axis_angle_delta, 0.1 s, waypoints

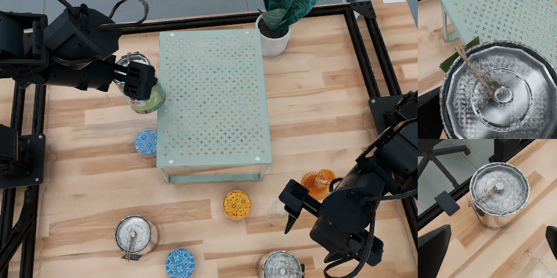R -249 -154 131, -45 42 -79, 67 74 1, 80. L 72 133 242, 32 -52 -79, -55 -78 30, 74. Camera -263 24 775, 35 -2 -94, -10 -99 -2

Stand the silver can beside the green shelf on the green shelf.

right position: 0.0 0.0 0.0; rotation: -0.93 0.22 0.29 0.3
left position: -3.2 -4.6 0.6; rotation: 0.16 -0.31 -0.94 25.3; gripper: 3.3
